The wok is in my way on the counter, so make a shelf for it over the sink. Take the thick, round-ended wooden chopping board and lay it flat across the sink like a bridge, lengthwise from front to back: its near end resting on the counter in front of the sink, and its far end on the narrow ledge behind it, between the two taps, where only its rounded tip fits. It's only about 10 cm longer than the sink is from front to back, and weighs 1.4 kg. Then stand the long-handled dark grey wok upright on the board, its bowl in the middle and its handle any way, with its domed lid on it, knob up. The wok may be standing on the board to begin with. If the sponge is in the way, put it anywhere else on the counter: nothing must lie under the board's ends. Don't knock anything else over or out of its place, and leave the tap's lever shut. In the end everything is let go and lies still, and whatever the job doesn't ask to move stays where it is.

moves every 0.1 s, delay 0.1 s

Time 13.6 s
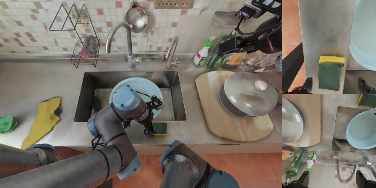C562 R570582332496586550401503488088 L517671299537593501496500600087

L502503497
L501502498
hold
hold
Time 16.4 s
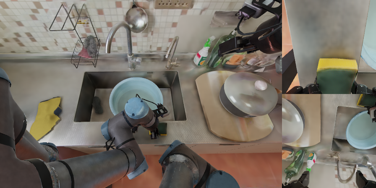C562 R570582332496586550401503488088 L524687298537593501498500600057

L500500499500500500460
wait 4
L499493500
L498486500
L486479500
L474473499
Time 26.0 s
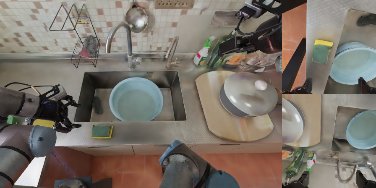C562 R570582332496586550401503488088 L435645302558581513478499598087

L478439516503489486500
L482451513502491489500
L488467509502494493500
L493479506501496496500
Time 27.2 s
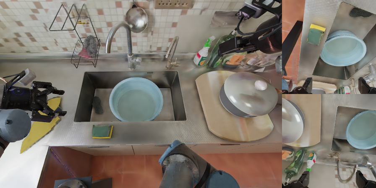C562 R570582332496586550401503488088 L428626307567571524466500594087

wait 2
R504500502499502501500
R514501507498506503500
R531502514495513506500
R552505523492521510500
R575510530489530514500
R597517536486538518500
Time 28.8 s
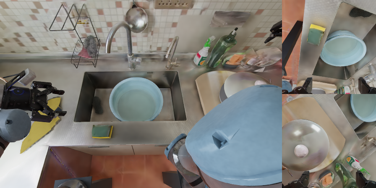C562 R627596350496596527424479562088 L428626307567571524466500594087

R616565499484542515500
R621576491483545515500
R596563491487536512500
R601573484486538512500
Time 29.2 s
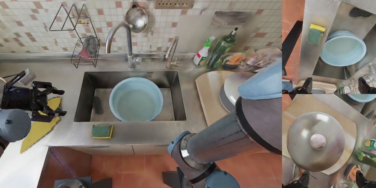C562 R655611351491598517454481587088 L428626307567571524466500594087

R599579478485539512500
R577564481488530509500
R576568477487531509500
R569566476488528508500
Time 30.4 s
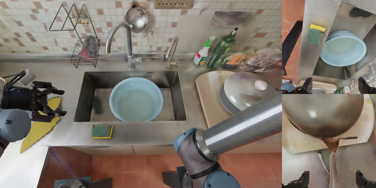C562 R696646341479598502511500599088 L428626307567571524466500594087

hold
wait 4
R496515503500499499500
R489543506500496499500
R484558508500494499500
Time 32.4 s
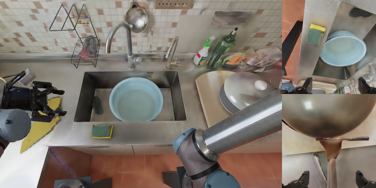C562 R692661343479598501506500600088 L428626307567571524466500594087

R501499499500500500460
hold
R501499499500500500460
R500499500500500500460
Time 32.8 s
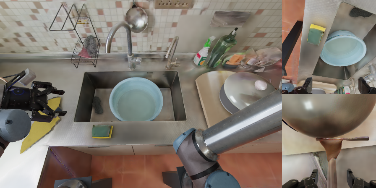C562 R692661343479598501506500600053 L428626307567571524466500594087

R500500500500500500460
R500500500500500500460
R500500500500500500467
R500500500500500500481
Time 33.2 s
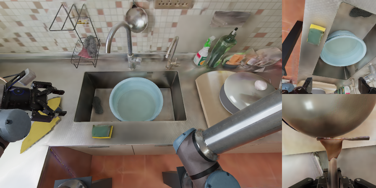C562 R693661342479598501506500600019 L428626307567571524466500594087

R500500500500500500481
R500500500500500500481
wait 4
R498500504500498500490
R496500508500496500490
R493500513500493500490
R491500518500490500490
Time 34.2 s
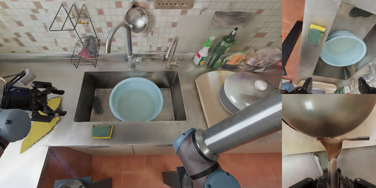C562 R692661343479598501505500600019 L428626307567571524466500594087

R490501518500490500490
R489501520500489500490
R489501520500488500490
R489501519500489500490
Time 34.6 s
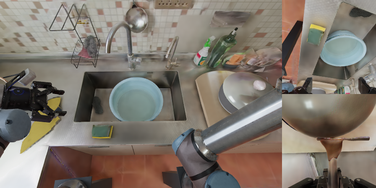C562 R690661347479598499497500600019 L428626307567571524466500594087

R488501520500489500490
R488501519500489500490
R488501519500489501490
R490501514500492501490
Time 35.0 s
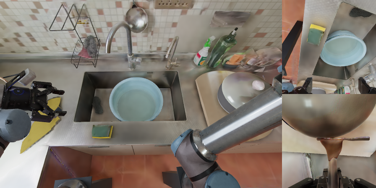C562 R688661352480598497487500599019 L428626307567571524466500594087

R490501513500492501490
R491501512500493500490
R490501512500493500490
R491501512500493500490
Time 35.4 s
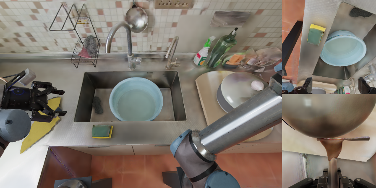C562 R686661355480598496481500598019 L428626307567571524466500594087

R492501511500494500490
R492501510500495500490
R492501509500495500490
R493501508500495500490
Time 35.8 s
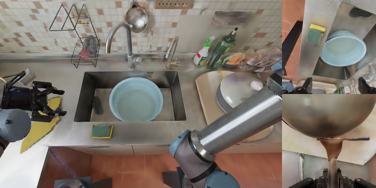C562 R684661357480598495476500597019 L428626307567571524466500594087

R493501508500495500490
R494501507500496500490
R494501507499496500490
R494501506499497501490
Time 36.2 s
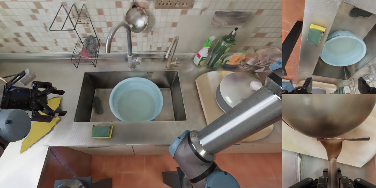C562 R682661359480598495472500596019 L428626307567571524466500594087

R495501506499497501490
R495501505
R496501504
R496501504500498500490
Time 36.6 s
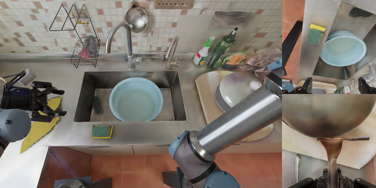C562 R682661360480598493470500595019 L428626307567571524466500594087

R496501504
R496501504500497500490
R496501504
R496501504
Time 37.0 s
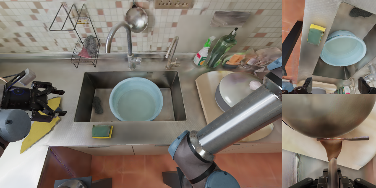C562 R681661361480598493469500595019 L428626307567571524466500594087

R496501503500498500490
R496501504
R496501504500498500490
R496501504
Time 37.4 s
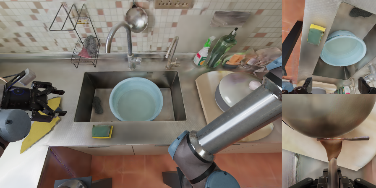C562 R680661362480598493467500594019 L428626307567571524466500594087

R497501504500497500490
R497501503
R498501502
R498501501
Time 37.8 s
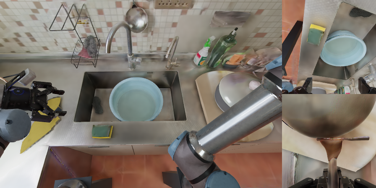C562 R680661362481598493465500594019 L428626307567571524466500594087

hold
hold
hold
R499501500500500500531
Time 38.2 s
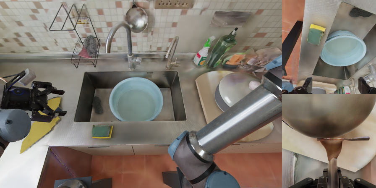C562 R679661363481598493465500594019 L428626307567571524466500594087

R499501500500500500531
R499501500500500500531
R499501500500500500531
R500500500500500500521
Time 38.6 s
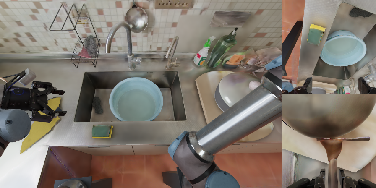C562 R679661363481598493465500594029 L428626307567571524466500594087

R500500500500500500506
hold
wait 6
R502494501500500500505
R503488501500500500505
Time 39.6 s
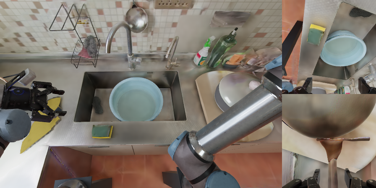C562 R679661363481598492465500593050 L428626307567571524466500594087

R505477501500501500515
R507467500500501501515
R509462488500506502518
R512459476499510503517
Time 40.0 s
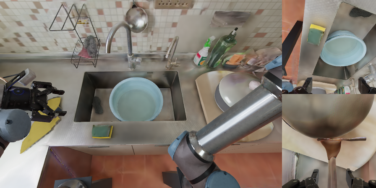C562 R680657363480598492465500594060 L428626307567571524466500594087

R510466471499511503516
R509473471499511503515
R507480473500510503508
R506484475500509503508
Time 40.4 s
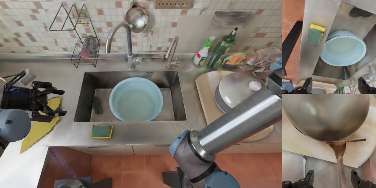C562 R682649358478597493472500596073 L428626307567571524466500594087

R505487477500508503500
R504489478500508503500
R504490480500507503500
R503492484500505502500
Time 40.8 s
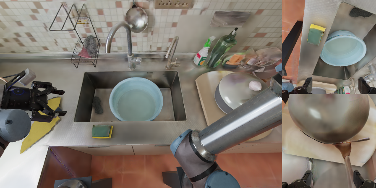C562 R684646351474597495479500598081 L428626307567571524466500594087

R503493486500505502505
R502493487500505501505
R502493487500505501505
R502493487500505501505
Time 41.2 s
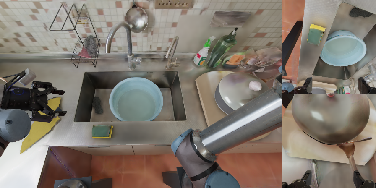C562 R685644348473596496483500599081 L428626307567571524466500594087

R502494488499504501500
R502494489499504502500
R502495490500503501500
R502495491500503501500
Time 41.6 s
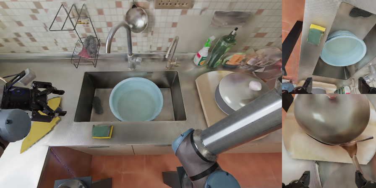C562 R685643345472596496487500599086 L428626307567571524466500594087

R502495492500503501500
R501496492
R501496493
R501497494500502501500
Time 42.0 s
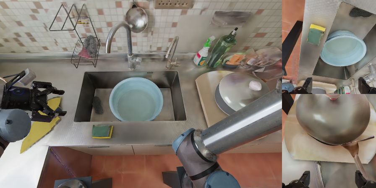C562 R686642343471596497489500599086 L428626307567571524466500594087

R501497495
R501497495
R501497495500502500500
R501497495
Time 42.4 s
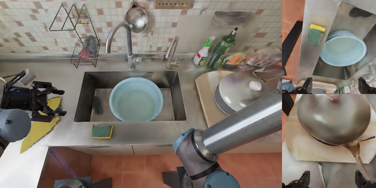C562 R686641342470595497490500600086 L428626307567571524466500594087

R501497496500502500500
R500497496
R501497496500502501500
R500497496
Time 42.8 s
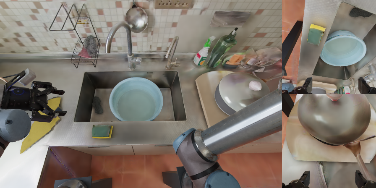C562 R686641341470595497491500600086 L428626307567571524466500594087

R500497496
R501497496500502501500
R501497496
R501497496
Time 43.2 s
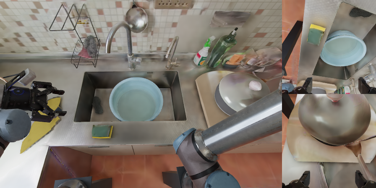C562 R686641340469595497493500600086 L428626307567571524466500594087

R501497497
R501498498
R501498499
hold
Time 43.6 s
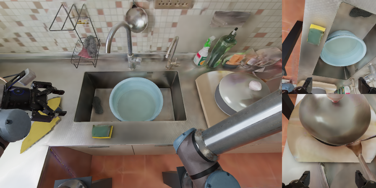C562 R687640339469595498494500600086 L428626307567571524466500594087

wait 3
R501510499
R504538498
R505572495
R503603491
R499616488
R496603488
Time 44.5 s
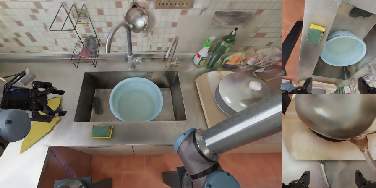C562 R688653338469595498494500600086 L428626307567571524466500594087

R495575490
R495547493
R497526496
R498514498
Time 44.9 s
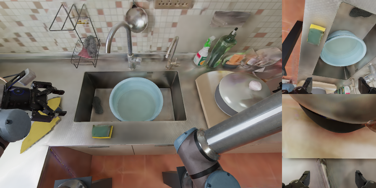C562 R687673336469595498494500600086 L428626307567571524466500594087

R499508499
R499506499
R499504499
R499503499
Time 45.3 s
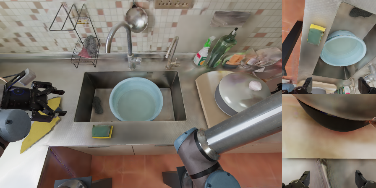C562 R687675336469595498494500600086 L428626307567571524466500594087

hold
hold
hold
hold
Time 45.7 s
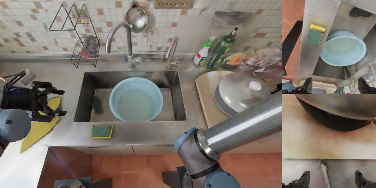C562 R687676336469595498494500600086 L428626307567571524466500594087

hold
R498504500
R497510500
R497510500
R495515501
R494518501
R494518501
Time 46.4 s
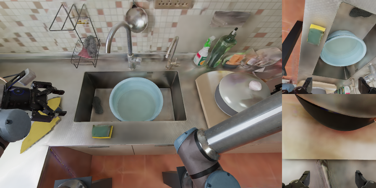C562 R686678335469595498494500600086 L428626307567571524466500594087

R493520501
R493521501
R493519501
R492520501
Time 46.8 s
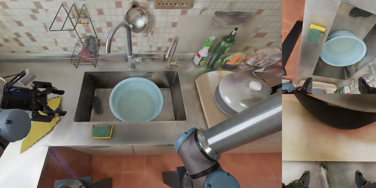C562 R685682335469595498494500600086 L428626307567571524466500594087

R492521501
R492519501
R491515501
R489511501
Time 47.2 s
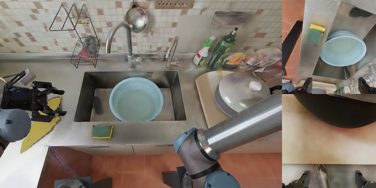C562 R683687335469595498494500600086 L428626307567571524466500594087

R485507499500501500500
R481504498500502500500
R479501496500503500500
R478499495500504499500
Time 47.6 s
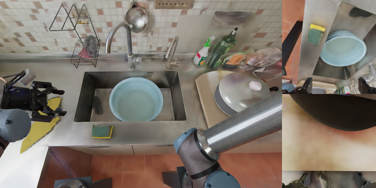C562 R680690335468595498494501600086 L428626307567571524466500594087

R477499494500504499500
R476499494500505500500
R476499495501504500500
R476499495501505500500
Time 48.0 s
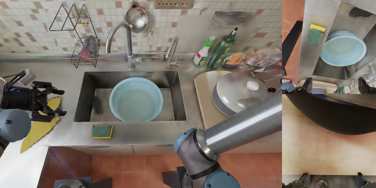C562 R675690333469595499498501600086 L428626307567571524466500594087

R476499495501505500500
R476499495500504500500
R476498495500504500500
R476498495500504500500
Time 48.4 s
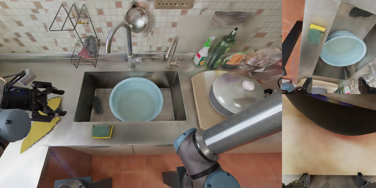C562 R669690332469595500502500600086 L428626307567571524466500594087

R475498496500504500500
R476499496500504500500
R475499498500503500500
R475499499
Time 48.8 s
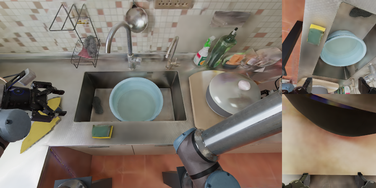C562 R664690330469595501505500600086 L428626307567571524466500594087

R474499501
R475499501
R475499502
R475499502
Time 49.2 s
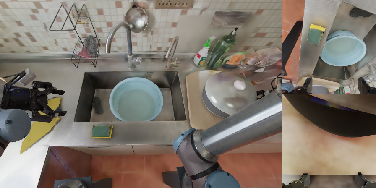C562 R658690330469595501506501600086 L428626307567571524466500594087

R474499503
R475499503
R475499503
R475498503
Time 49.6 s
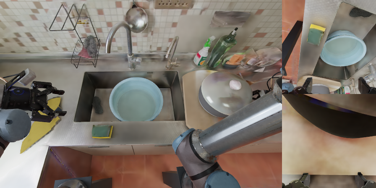C562 R652690330469595501506501600086 L428626307567571524466500594087

R475498503
R475499503
R475499504
R475499504
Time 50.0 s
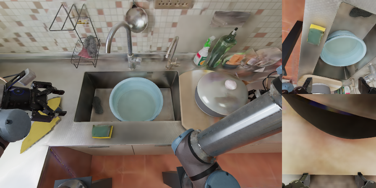C562 R647690330469595501506501600086 L428626307567571524466500594087

R474499504
R475499503
R475499503
R475499503
